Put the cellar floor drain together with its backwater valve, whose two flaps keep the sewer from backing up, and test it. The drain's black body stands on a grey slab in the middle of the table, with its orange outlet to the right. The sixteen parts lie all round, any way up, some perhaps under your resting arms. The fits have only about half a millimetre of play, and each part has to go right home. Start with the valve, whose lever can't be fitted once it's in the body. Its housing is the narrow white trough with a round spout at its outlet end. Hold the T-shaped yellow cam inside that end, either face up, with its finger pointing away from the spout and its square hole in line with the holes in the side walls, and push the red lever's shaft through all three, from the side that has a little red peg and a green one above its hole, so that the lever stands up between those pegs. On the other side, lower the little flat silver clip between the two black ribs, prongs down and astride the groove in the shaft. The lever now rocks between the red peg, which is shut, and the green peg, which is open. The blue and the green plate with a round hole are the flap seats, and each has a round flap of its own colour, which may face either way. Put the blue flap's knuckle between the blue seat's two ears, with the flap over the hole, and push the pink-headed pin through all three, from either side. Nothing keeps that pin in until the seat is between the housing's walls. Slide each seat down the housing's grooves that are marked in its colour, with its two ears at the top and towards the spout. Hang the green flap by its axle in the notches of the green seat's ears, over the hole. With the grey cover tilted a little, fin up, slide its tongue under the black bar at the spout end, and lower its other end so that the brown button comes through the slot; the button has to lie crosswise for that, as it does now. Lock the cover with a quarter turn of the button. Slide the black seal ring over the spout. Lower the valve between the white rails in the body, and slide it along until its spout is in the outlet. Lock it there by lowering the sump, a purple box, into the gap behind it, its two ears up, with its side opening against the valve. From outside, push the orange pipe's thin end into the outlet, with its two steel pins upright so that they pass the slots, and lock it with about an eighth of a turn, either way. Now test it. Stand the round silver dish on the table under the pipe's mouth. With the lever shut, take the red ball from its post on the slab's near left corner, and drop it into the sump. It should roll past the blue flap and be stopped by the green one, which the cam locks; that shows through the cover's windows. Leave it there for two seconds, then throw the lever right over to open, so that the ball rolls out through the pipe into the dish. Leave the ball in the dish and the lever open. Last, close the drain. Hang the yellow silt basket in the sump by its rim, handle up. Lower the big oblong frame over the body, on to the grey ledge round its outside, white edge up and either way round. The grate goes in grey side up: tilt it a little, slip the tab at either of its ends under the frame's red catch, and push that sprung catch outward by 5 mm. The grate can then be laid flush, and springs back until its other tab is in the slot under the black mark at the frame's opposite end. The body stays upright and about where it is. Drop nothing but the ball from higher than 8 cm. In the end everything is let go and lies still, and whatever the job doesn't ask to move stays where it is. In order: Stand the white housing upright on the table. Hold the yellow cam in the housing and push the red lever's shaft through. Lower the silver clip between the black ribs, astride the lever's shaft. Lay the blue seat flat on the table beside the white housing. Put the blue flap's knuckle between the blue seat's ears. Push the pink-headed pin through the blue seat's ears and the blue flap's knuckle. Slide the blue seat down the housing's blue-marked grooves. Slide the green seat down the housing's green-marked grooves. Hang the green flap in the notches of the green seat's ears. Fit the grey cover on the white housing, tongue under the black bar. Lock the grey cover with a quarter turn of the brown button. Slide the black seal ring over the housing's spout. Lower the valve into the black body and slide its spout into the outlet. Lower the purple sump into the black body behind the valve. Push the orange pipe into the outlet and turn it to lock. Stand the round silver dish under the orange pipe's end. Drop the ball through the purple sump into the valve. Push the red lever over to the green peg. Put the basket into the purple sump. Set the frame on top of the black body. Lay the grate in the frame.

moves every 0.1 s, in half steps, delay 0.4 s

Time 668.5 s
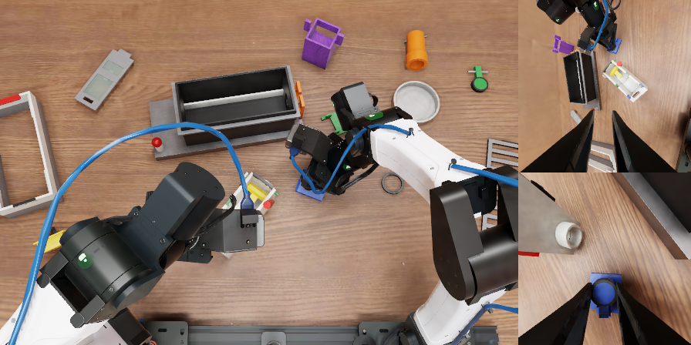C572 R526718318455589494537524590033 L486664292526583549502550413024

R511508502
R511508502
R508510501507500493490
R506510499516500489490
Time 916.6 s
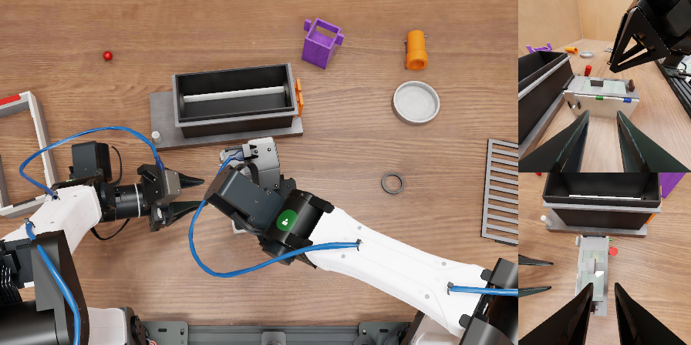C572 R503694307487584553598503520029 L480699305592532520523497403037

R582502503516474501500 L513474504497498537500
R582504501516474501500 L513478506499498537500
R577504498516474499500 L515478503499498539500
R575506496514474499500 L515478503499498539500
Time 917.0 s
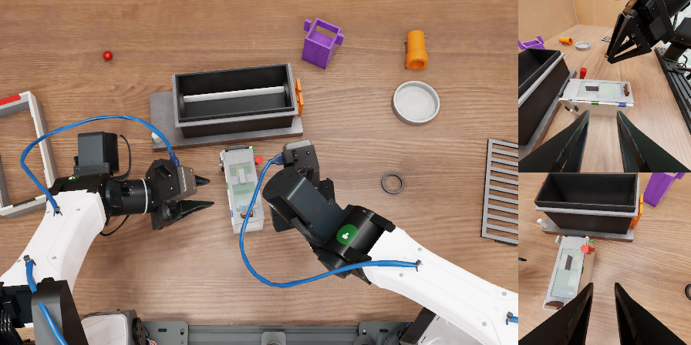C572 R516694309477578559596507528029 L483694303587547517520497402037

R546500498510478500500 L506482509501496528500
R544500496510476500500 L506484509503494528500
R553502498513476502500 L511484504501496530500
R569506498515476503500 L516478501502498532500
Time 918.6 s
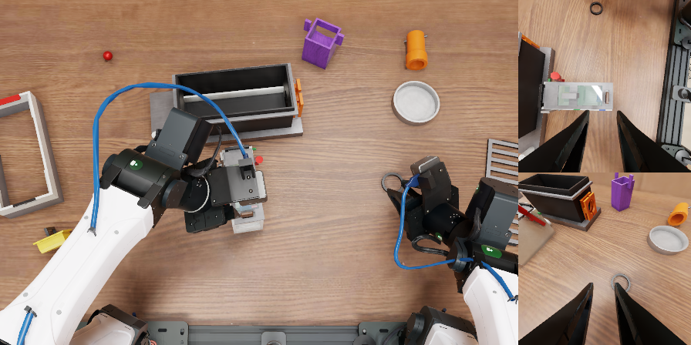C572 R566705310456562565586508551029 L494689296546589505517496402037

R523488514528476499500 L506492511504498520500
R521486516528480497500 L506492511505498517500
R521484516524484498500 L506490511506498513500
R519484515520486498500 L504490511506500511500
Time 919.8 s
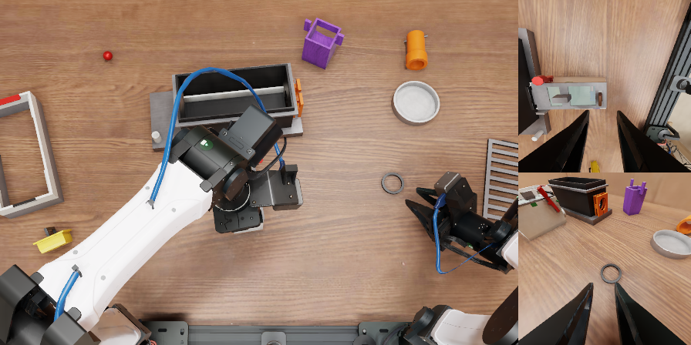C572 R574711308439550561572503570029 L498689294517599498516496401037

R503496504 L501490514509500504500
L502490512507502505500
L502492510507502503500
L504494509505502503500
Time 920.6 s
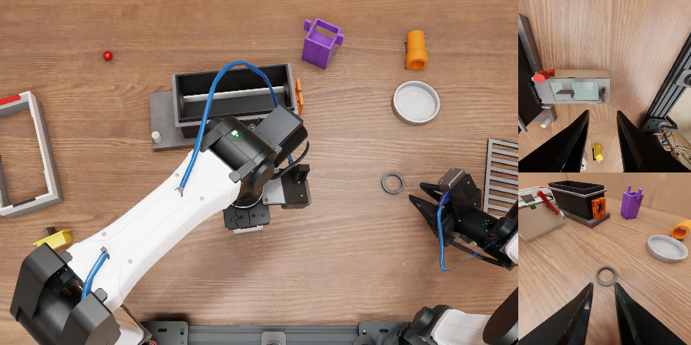C572 R576709310439549562571500570029 L497689295500600499516499401037

hold
hold
L502516500
L502530502502500498500
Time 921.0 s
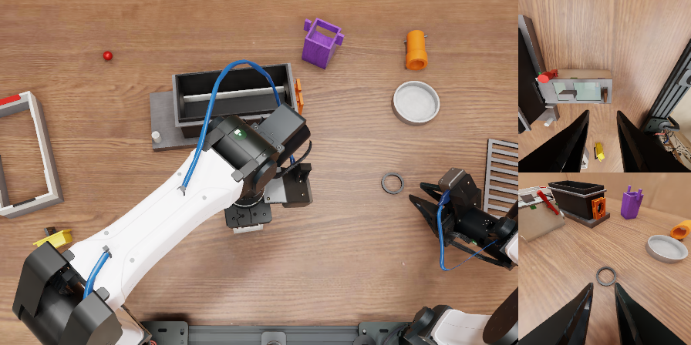C572 R576709310439548562571500570029 L498689296499600500516500401037

L500530498
L494538491
L494538491
L494536491
L492534491
L492534491
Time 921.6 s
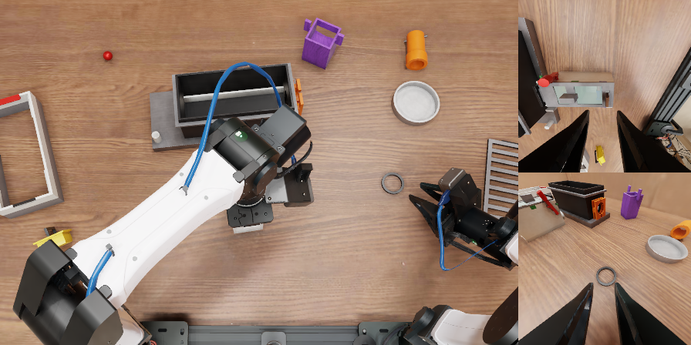C572 R576709310439548562571500570029 L499690297500600501516501401037

L492534491
L492534491
L492534491
L492532489
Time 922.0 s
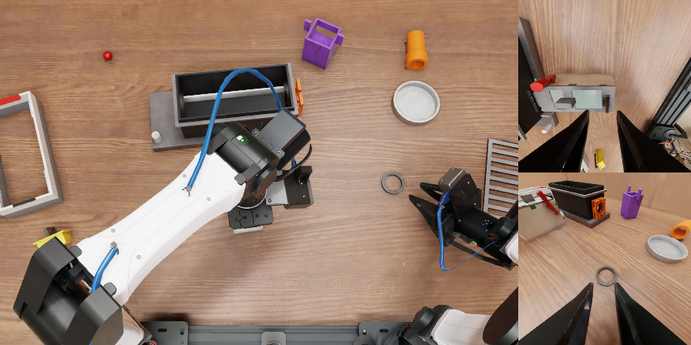C572 R576709310439548562571500570029 L499694297501600502516501401037

L490528490
L492522491
L492518491
L492518491
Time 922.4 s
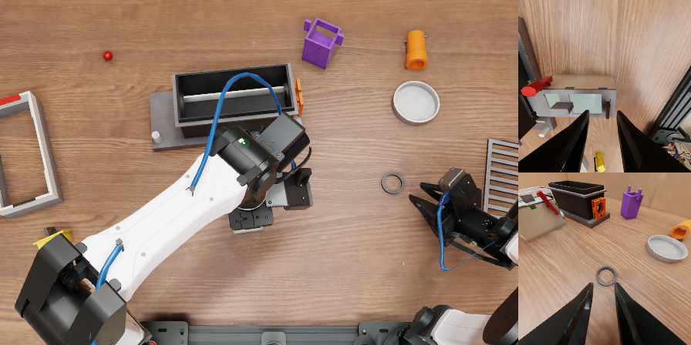C572 R576709310439548562571500570029 L499697297501600502516501401037

L492518491
L492518491
L495512493
L497506496
L498504498
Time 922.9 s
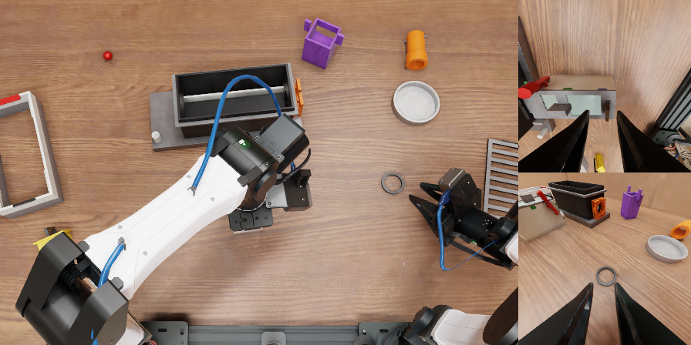C572 R576709310439548562571500570029 L499697297500600501516501401037

hold
hold
hold
L500500500500498500464
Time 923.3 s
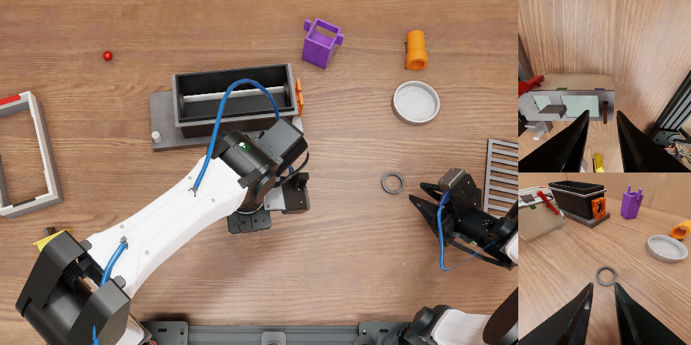C572 R576709310439548562571500570029 L498699296499600500516500401037

L500500500500498500464
L500500500500498500489
hold
hold
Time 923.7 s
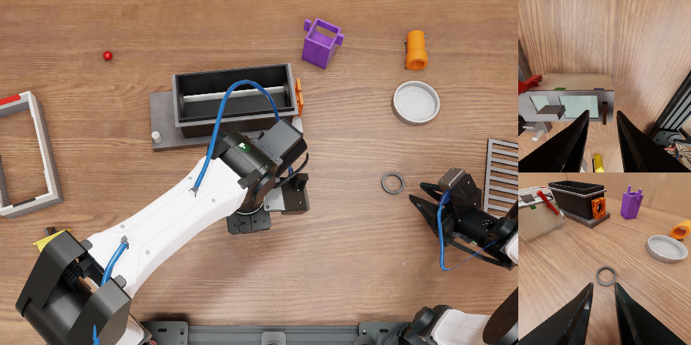C572 R576709310439548562571500570029 L498700296499600500516500401037

hold
hold
hold
hold
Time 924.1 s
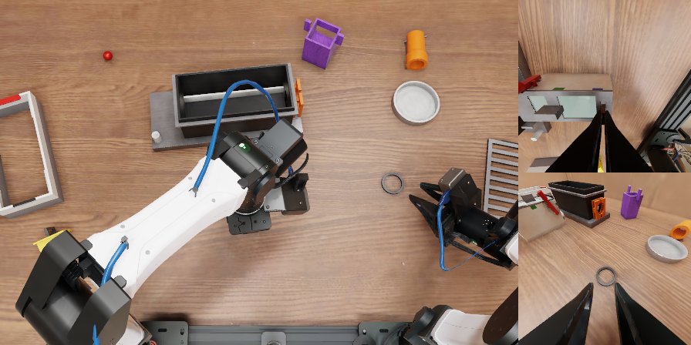C572 R576709310439548562571500570029 L498700296499600500516500401005

hold
L500498502500470500496
L500498502500438500496
L500498500500412500496
L500498500500398500496
L500498500500392500496
L500500500500388500496
L500500500500388500496
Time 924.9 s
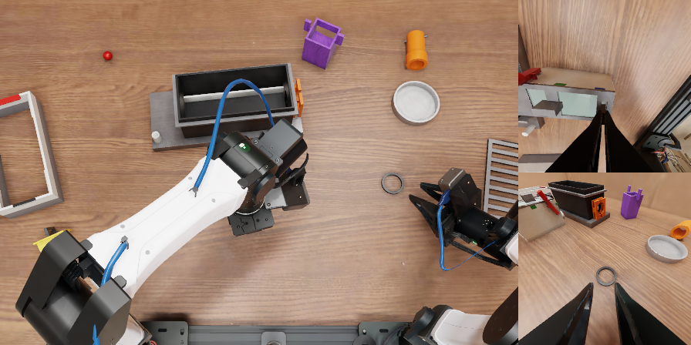C572 R576709310439549562571500570029 L498700296499600500527500404005

L500500500500386500496
L500498500500386500496
L500498500500386500496
L500500500500386500496
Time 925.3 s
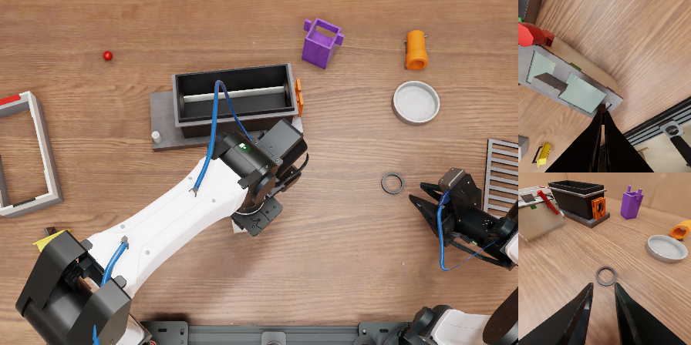C572 R576709310439549562571500570029 L498700296500600499570500429005

L500500500500386500496
L500500500500418500496
L500498500500450500496
L500500500500476500496
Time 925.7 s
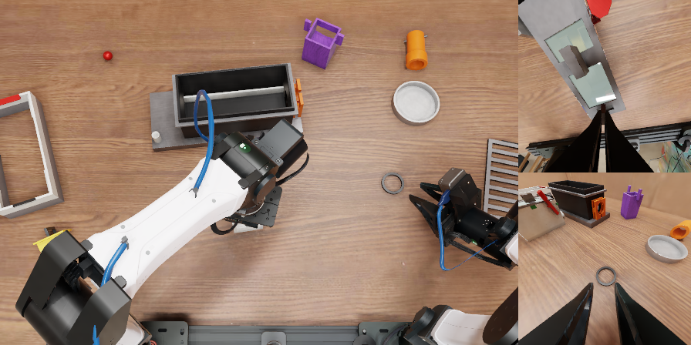C572 R576709310439549562571500570029 L498700296500600499599500483005

L498498500500488500496
L498500500500494500531
L498500500500496500531
L498498500500498500519
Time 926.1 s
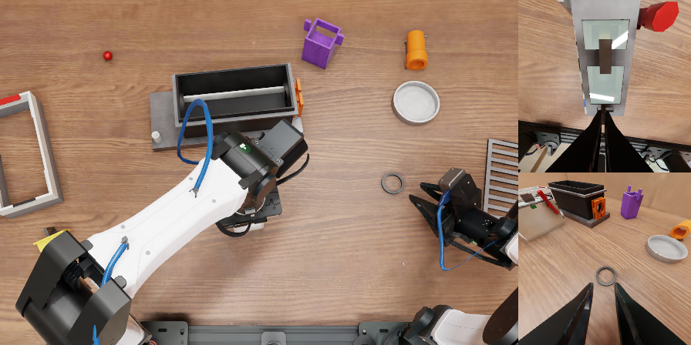C572 R576709310439549562571500570029 L498700296500600499598500521005

hold
hold
hold
hold
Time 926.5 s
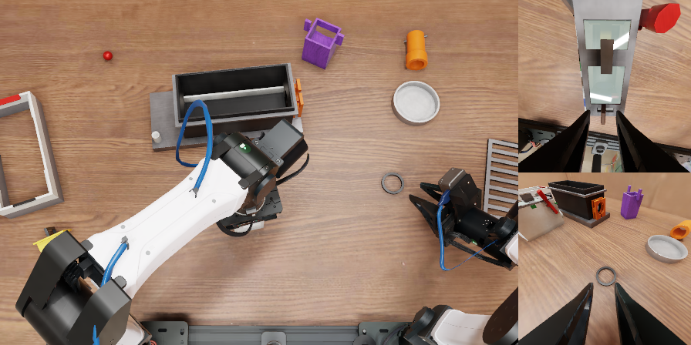C572 R576709310439549562571500570029 L498700296500600499597500526035

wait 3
R500500500500500500540 L505490503504502499540
R500500500500500500540 L509480506506502497540
R500500500500500500525 L510466510508504497530
R500500500500500500508 L513452514509504494513
L513444506509508494506
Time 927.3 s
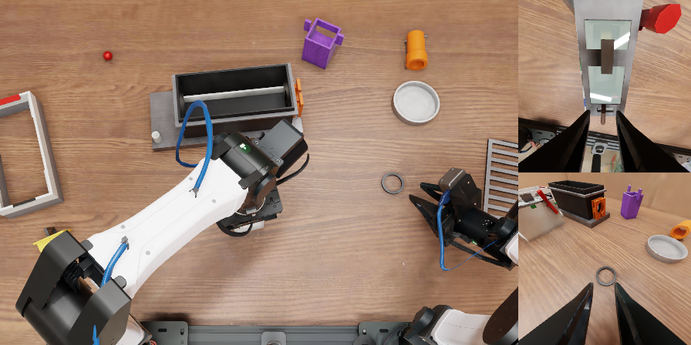C572 R576709310439549562571500570040 L498700296500600499597500526046

L511442496509510496500
L511454496509508496500
L510464510526504499500
L502472522542502505500
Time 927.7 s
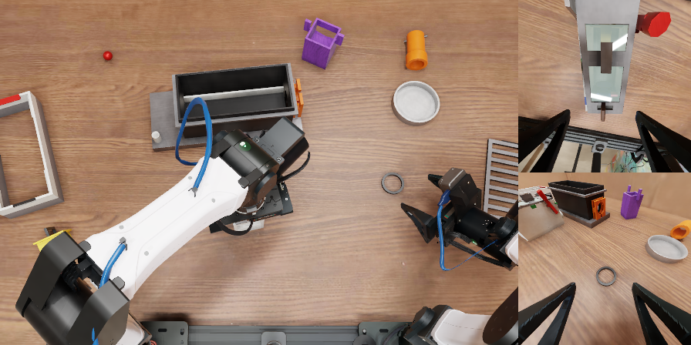C572 R576709310439549562571500570076 L498698296500600500597500525087

L497476529550498509500
L487484529547494512500
L485490527539492511500
L484490525537494512500
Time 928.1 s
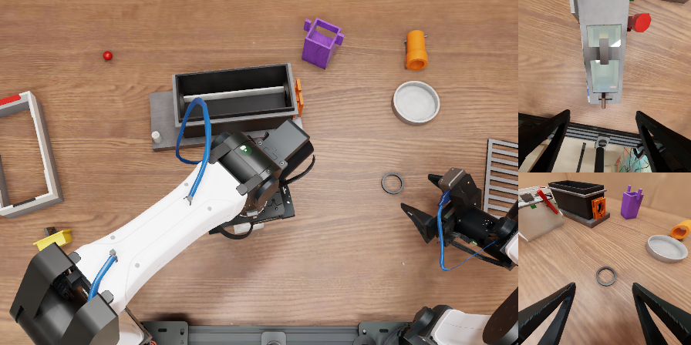C572 R576709310439549562571500570076 L499693295499600505598500521087

L486486525541494511500
L488484523538496509500
L486484523543494510500
L486482523549494511500
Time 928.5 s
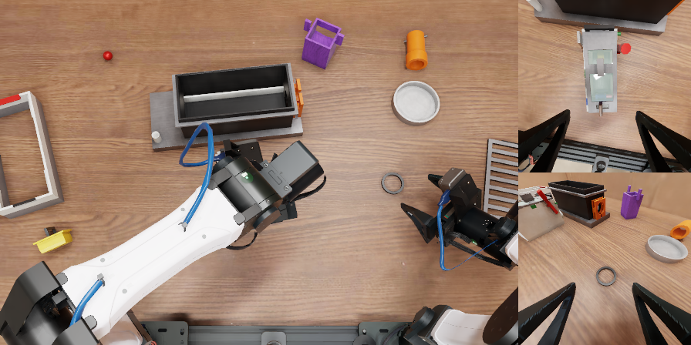C572 R576709310439549562571500570076 L499692298495596526598499521087

L489484516538494509500
L488482514526494507500
L492482512516494501500
L498486509510496500500
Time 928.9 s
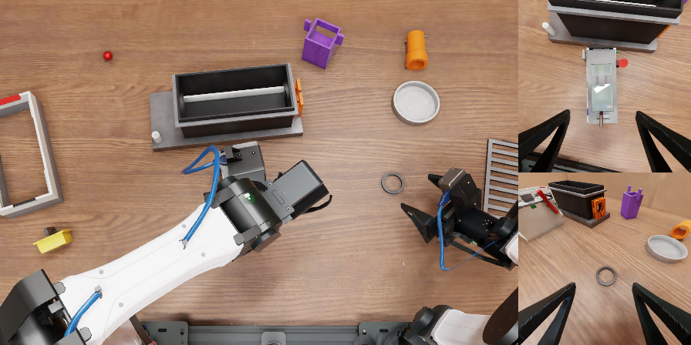C572 R576709310439549562571500570076 L498692301490589544598500521087

L499488504508498499500
L501490504508500499500
L500490502
L500494500
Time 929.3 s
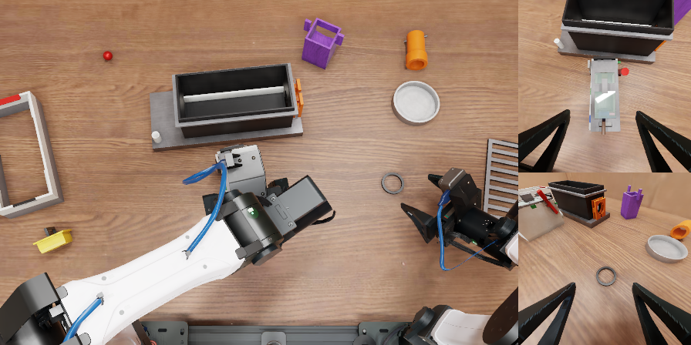C572 R576709310439549562571500570076 L497691303486584553597502523087

hold
hold
hold
hold
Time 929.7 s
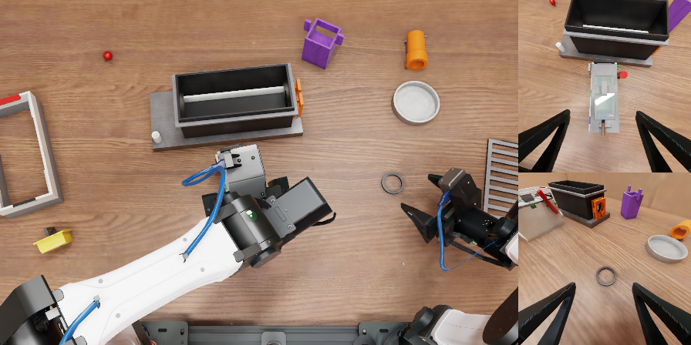C572 R576709310439549562571500570076 L497690303486582556597501523087

R492514510
R483528519
R471544522495504505500
R457560508484504513500
R460552493479506516500
R466548492478506514500
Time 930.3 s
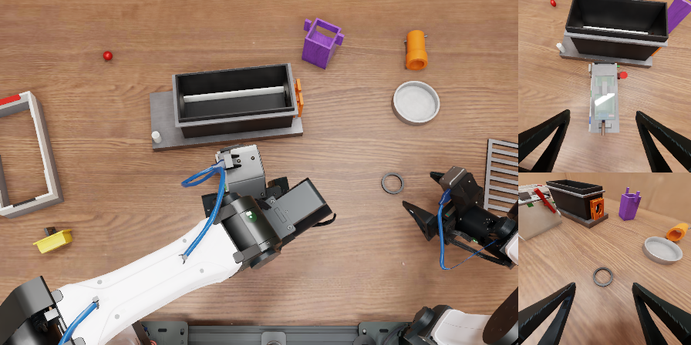C572 R577709311440548564572497570076 L497690303486582556597501523087

R469542496482504511500
R472540491483502509500
R472538489483502509500
R474536491487502506500
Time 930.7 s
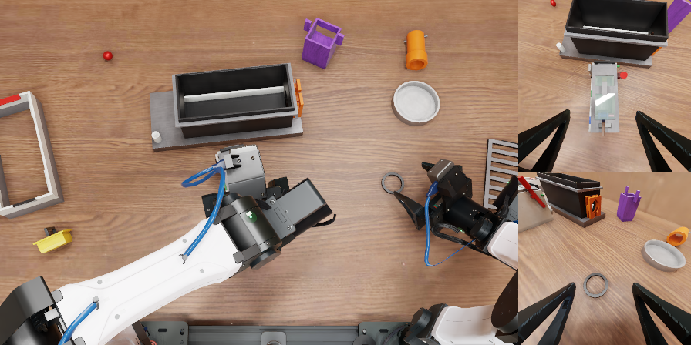C572 R574713317441547566572492569076 L497690303486582556597501523087

R474536491487502506500
R474536489485502509500
R474536489485502507500
R474536489487500506500
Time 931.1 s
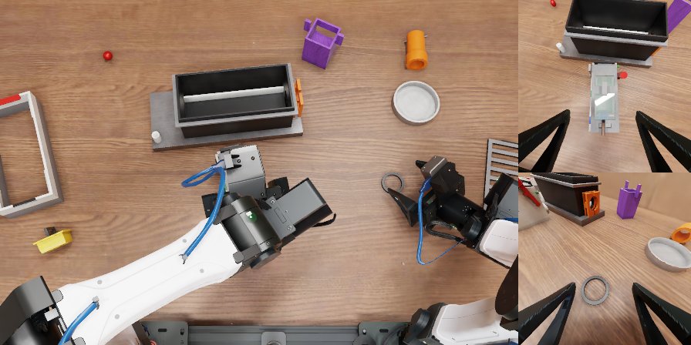C572 R572716320442547566573493569076 L497690303486582556597501523087

R477532486487500506500
R480528481487500506500
R482522481489500506500
R483520483491500504500
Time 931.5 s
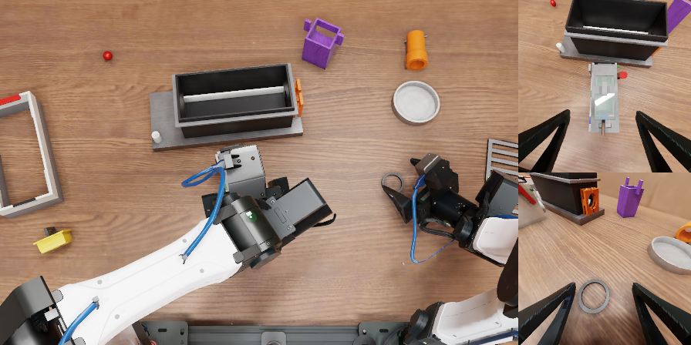C572 R571718321442547566573494568076 L497690303486582556597501523087

R482520481491500504500
R482520481491498504500
R489516484492500503500
R495510493
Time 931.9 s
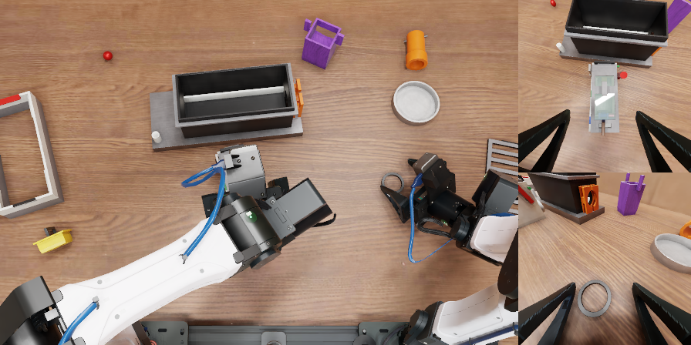C572 R570719322441547566573496568076 L497690303486582556597501523087

R495506495
R498502498
hold
R500500500500500500460
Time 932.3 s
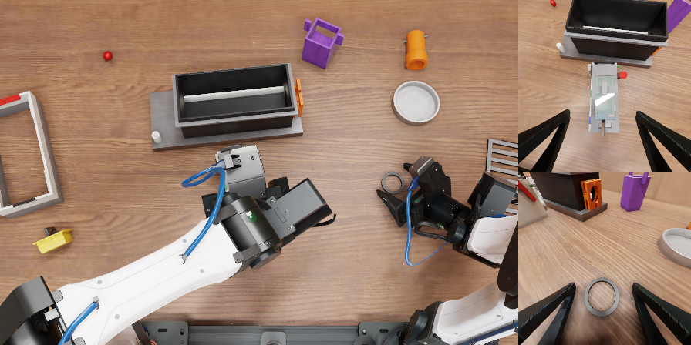C572 R568721320441549564573499568076 L497690303486582556597501523087

R500500500500500500460
R500500500500500500460
R500500500500500500460
R500500500500500500460
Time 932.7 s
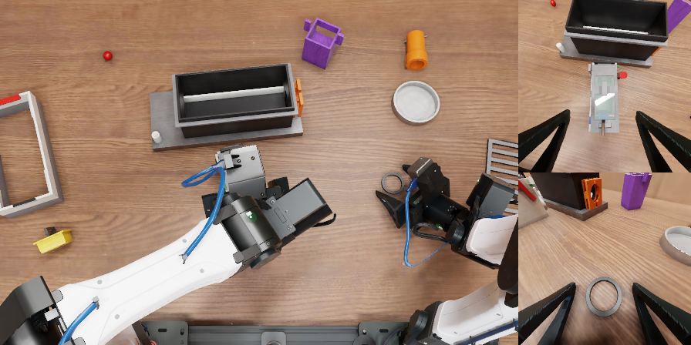C572 R568722319441549564573500568066 L497690303486582556597501523087

R500500500500500500460
hold
hold
hold
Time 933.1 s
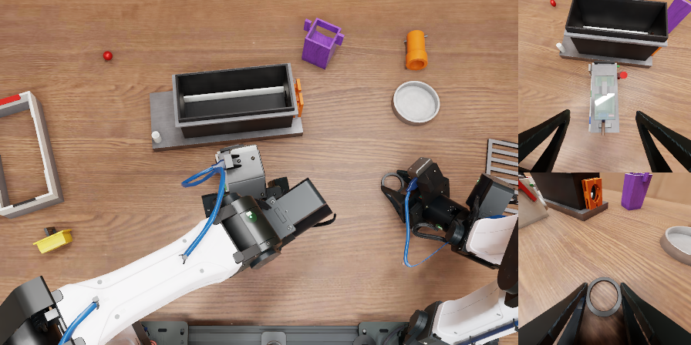C572 R568722319440549564573500568044 L497690303486582556597501523087

hold
L498518509
L495534517498498498500
L488546521
L482550524495498505500
L483542517496500509500
L484540515494502509500
L486536515496502509500
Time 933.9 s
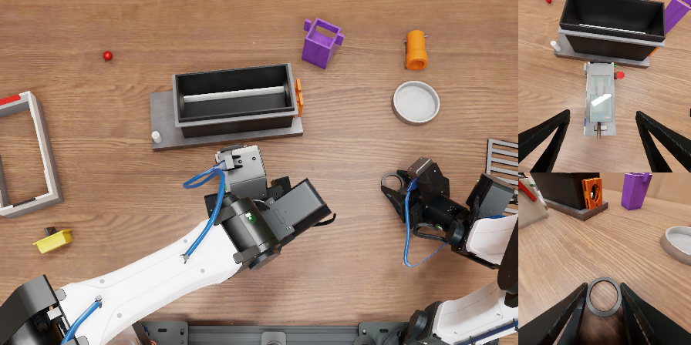C572 R568722319440549564573500568044 L498691304489581557597497523087

L486534515496500509500
L486532511496500509500
L486530513495500507500
L486528513495500507500
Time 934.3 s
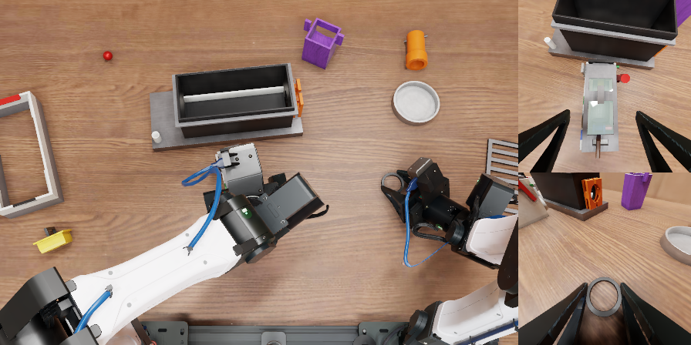C572 R568722319440549564573500568044 L497697307489581557597496524087

L486528513495500507500
L488528510495500507500
L486530511495500507500
L487526508495500507500
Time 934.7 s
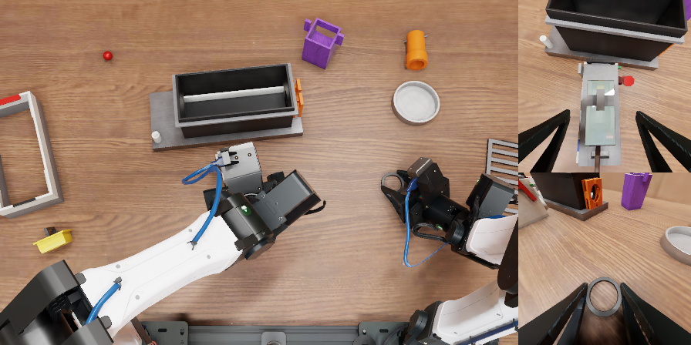C572 R568722319440549564573500568044 L496700309489581557597496524087

L487520506496500509500
L489516504495500507500
L491514506495500507500
L491512506495500507500
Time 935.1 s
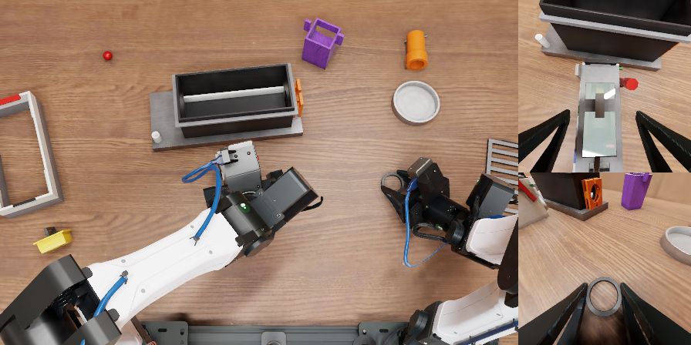C572 R568722319440549564573500568044 L496702310489581557597496524087

L491512506497500507500
L493508505
L496502503
hold
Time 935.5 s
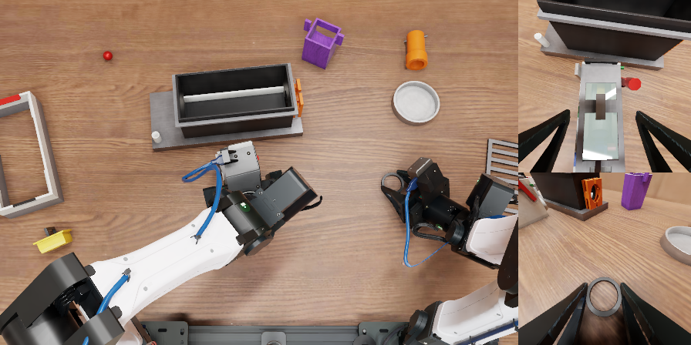C572 R568722319440549564573500568044 L496703310488582557597498524087

hold
L500500502500500500460
L500500502500500500460
L500500502500500500460
